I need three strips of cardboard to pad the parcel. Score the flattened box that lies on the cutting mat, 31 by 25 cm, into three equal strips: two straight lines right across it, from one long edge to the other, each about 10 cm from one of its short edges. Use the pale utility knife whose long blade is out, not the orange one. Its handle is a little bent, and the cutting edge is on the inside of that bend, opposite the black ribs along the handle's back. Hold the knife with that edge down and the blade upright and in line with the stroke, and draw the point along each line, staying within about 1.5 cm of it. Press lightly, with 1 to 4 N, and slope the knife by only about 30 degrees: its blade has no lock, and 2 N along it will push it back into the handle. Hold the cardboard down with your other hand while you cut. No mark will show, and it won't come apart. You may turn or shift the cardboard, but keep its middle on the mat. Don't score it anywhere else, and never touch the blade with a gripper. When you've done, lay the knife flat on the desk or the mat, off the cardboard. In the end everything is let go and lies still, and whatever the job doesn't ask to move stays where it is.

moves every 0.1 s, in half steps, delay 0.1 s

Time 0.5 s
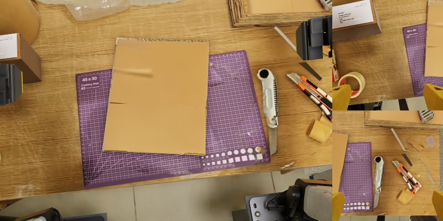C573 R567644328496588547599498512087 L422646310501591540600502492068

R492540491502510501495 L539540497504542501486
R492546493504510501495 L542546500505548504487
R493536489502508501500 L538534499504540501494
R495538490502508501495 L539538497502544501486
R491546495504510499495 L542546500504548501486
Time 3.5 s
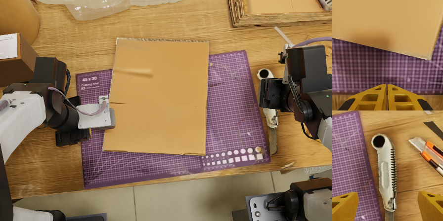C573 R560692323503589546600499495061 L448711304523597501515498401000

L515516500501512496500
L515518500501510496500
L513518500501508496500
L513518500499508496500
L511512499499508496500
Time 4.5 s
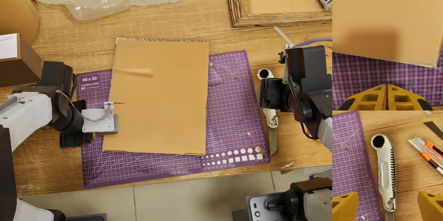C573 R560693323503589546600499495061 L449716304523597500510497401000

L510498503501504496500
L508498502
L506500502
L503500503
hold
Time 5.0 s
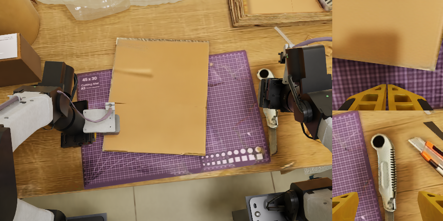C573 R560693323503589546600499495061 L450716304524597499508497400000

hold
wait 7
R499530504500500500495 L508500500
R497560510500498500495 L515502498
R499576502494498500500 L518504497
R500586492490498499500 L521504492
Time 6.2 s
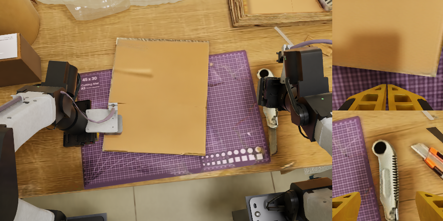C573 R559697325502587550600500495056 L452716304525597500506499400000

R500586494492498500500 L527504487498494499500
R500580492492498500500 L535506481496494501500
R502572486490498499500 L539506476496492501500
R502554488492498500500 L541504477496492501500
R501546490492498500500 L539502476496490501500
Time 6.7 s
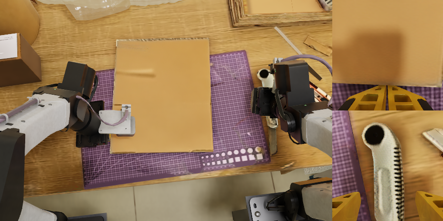C573 R559712325502587549600500495056 L460717304525597501504500400000

R500530492494498500500 L538502478496490501500
R500518492494498500500 L537502480497490503500
R500510494496498501494 L537500482497490503500
R499508496496498499494 L535500481497488503500
R499508496496498499494 L531500487499488504500
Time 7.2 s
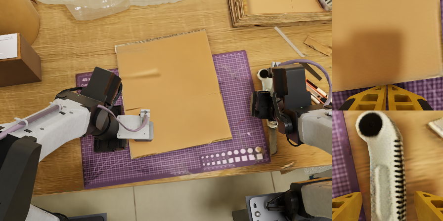C573 R559715325503588548600500495052 L470717301526597499503498400000

R499508496 L528502490499488504500
R499506498496498499460 L524502491499490504500
R501504498498498499460 L523502492499490504500
R500502500499498502464 L520502496500490506500
R498502499499498502464 L519502500501490504500
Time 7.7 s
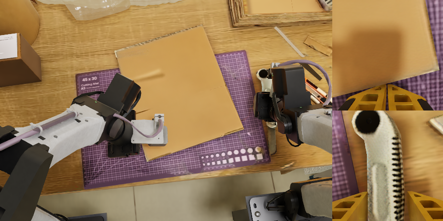C573 R559716324503588547600499496037 L478717298526597499505497400000

R500502500498500499464 L506488506503492505500
L495474511503492503500
L489456515503492503500
L488446517506494502500
L494442525511494499500
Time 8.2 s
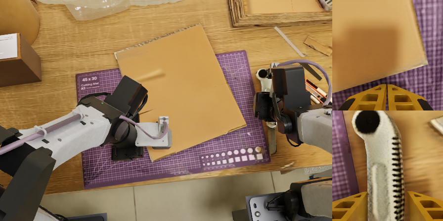C573 R559716324503588547600499496037 L479714295524597496506494400000

L492448525511494499500
L490456520508496500500
L490460520508496500500
L492462520508496500500
L492464519508496500500
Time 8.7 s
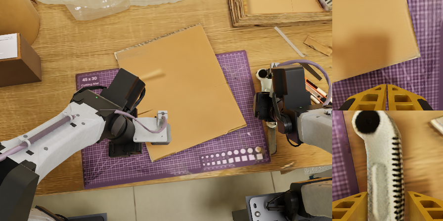C573 R559716324503588547600499496037 L479709296524597497507495400000

L490464518508498500500
L490466518508498500500
L492470519508498500500
L493476517508496500500
L493480515508496500500
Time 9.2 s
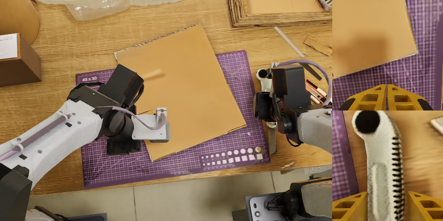C573 R559716324503588547600499496037 L478706297524597497506495400000

L491480514508496500500
L491482514508496500500
L491482514508496500500
L492486512506498502500
L496492507
L498496506
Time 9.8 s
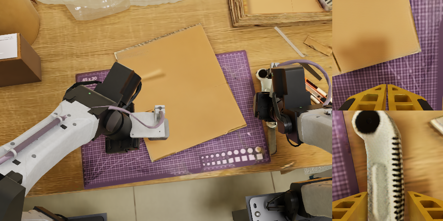C573 R559716324503588547600499496037 L478703298525597500508498400000

hold
hold
hold
hold
R498472499500498500490
R498442501502496501490
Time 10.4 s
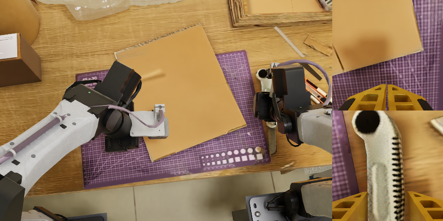C573 R559716324503589546600499496037 L477703299524597500508499400000

R497436510506496500490
R488428532521484498490
R479418548531470495490
R471416548534460492490
R463418547536454490490
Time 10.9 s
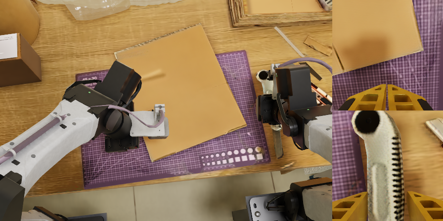C573 R558708322500587548600495508037 L477703299524597500508499400000

R457422545536452490490
R452424546536450490490
R449432545535450490490
R447436542535450490490
R443438541535450490490
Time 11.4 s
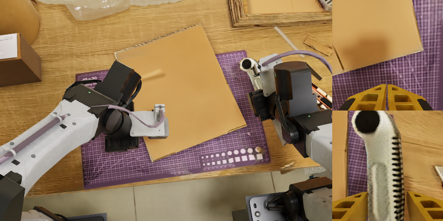C573 R552701327490579560593486534037 L477703299524597500508499400000

R442440539535450490490
R439442536535450490490
R438448531533450489490
R435456526531450488490
R433460521531450488490
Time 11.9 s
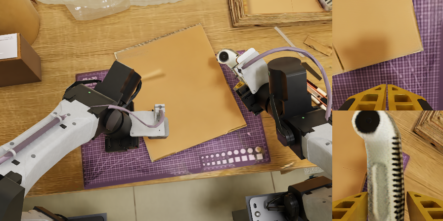C573 R540694333473568569575470559037 L477703299524597500508499400000

R435462516531450488490 L502480521490492491514
R438466512528452490490 L504460543482484484509
R451474508521464492490 L509464547482486482505
R450476506521464492490 L513468546475486478505
R446472506523462492490 L512468541468486475507
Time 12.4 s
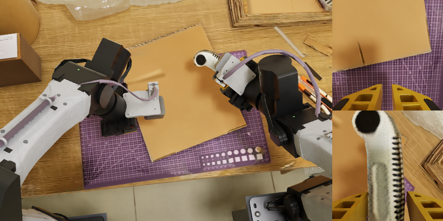C573 R532692334460561569556457571037 L477696306529596497516492402010

R453474504520466496490 L517472541473488477500
R449474503523466494490 L520468544477486474509
R444470504525462495490 L519464546471484472509
R449474501522466496490 L516472543474486475500
R449476501522466496490 L519470548475484473508
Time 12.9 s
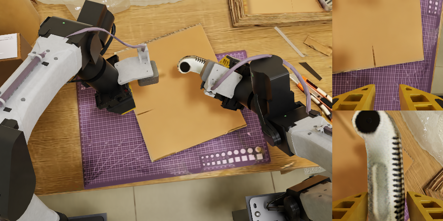C573 R523692334448556564535446576037 L477685318543589486526472407023

R443470503525462495490 L521464548471484472508
R449474501520466496490 L519472548474484475500
R448468505524466497490 L527476550474484475509
R446458511527466500490 L530480545472484477509
R446458511525468499490 L532482547473482477500
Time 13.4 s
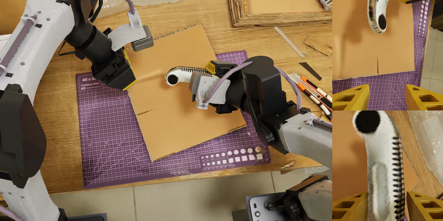C573 R516694332439554558516437576037 L479676327555580477529456415039

R455458511520474502490 L525494533479484481500
R459456512520478504490 L530510518480486483508
R460456515520480504490 L532522504479486485508
R460458513520480504490 L534528500477488487500
R464458514517482505490 L532530497477488487500
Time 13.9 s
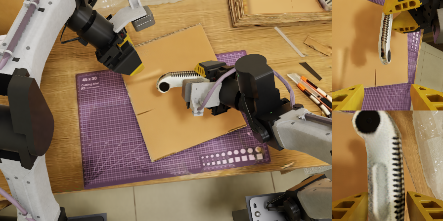C573 R512694331434553553505433574037 L482673332563575477532449420047

R466458515517484505490 L531536495476490489500
R468458515517486507490 L531538493478492489500
R468458515515486507490 L531540488476492490500
R469458513515488507490 L531542487476494490500
R471458514513490506490 L527540485477494493500
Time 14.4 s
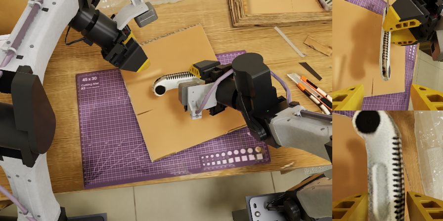C573 R509693331430552550498429571037 L486674333568570478533443425047

R474460515510492507490 L521536486479496494500
R478460516510494507490 L517534484480498496500
R481462515508494509490 L515534486482498497500
R481462515508496509490 L515534486484498497500
R481462515508496509490 L515534486484500497500
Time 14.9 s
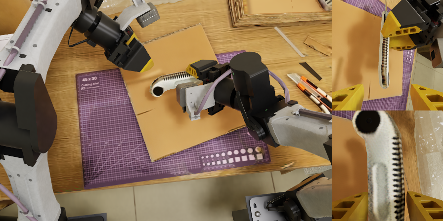C573 R507692332429551549496428569037 L487676333570568477533441427047

R486470512506498506490 L512526489486500498500
R492480506505498506490 L506516494492500500500
R495488503 L501504496
R497490503
R499494502
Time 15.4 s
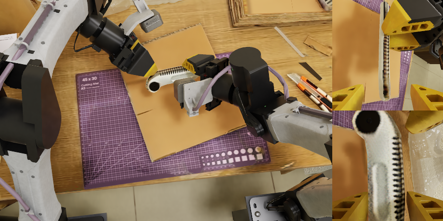C573 R506689333427548549497426567037 L488679332570566473533436431047

R499494502
R499496502
hold
hold
hold
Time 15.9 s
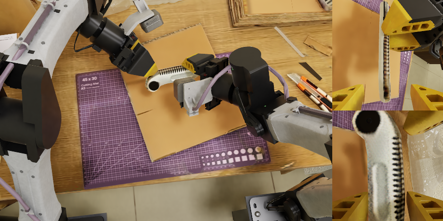C573 R505689333426547549498426567037 L488679332570566473533436431047

hold
L516516496
L530530492
L535530490
L531522488
L525516495
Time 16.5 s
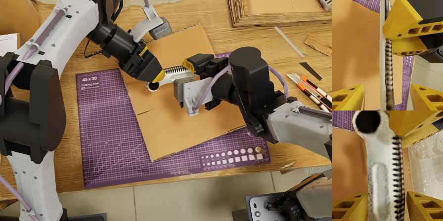C573 R505689333426547549498426567037 L494685330569567472532437430047

L520512496
L518506497
L511502499
L508502500
L510504501
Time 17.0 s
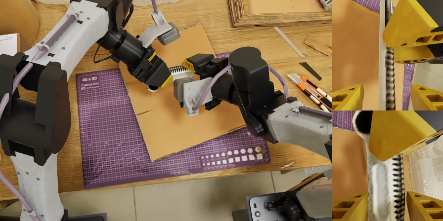C573 R505689333426547549498426567037 L497688329569567472533436430047

L513506500
L513506498
L509504499
L504500499
hold
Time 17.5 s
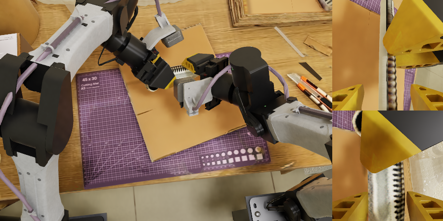C573 R505689333426547549498426567037 L498690329569567472534436431047

L503498503501498498493
L503498503501498498493
L502496501
L502496501
L502496501
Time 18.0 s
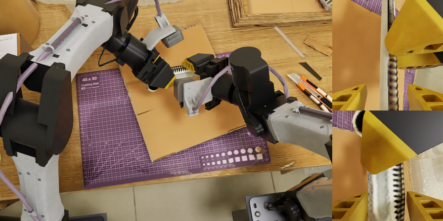C573 R505689333426547549498426567037 L499690329569566472534436431041

L501496502
L500496500502500499493
L500496500502500499493
L500496500
L499494502
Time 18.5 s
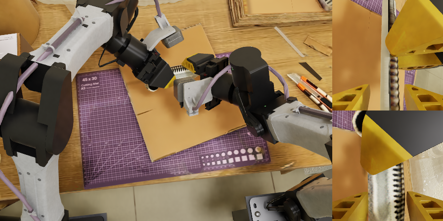C573 R505689333426547549498426567037 L499690329570566472534436431034

L499494502
L499494502
L499494502502500501466
L499494502502500501466
L497498503502500501485
L494498505501500502484
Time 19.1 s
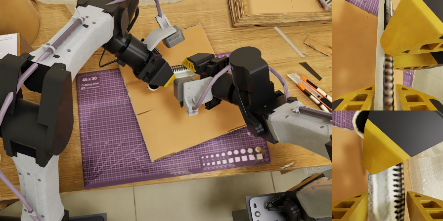C573 R506688334427547550498426567037 L499689328570565472533435431016

L497498503501500502484
L497498503
L496498505
L496498505
L499498504
L499498504
L499498504
L499500504
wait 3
R501502498498498499520 L499500502502500501506
R501502498498498499520
R501502498501500498517
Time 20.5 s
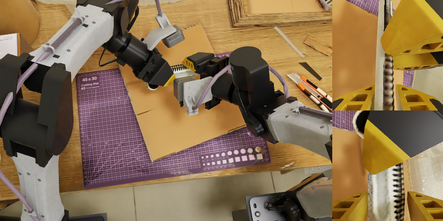C573 R505688333425546548498426567056 L498690329568568473535437431016

R506506500 L506494500
R508508502499504496500 L509490499499500491500
R508510502499504496500 L509490499499500491500
R529496488499504496500 L509490499498500493500
R551482472499504496500 L507492498498500493500
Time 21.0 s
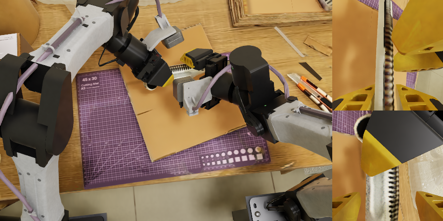C573 R505687332425547547497426568056 L498690329568568473535437431016

R566466462 L504494499
R551486470 L504496499
R536514465496506486500 L502496513510504509500
R530538457488512469500 L500496527521508521500
R523552459491520460495 L497498539530510532500
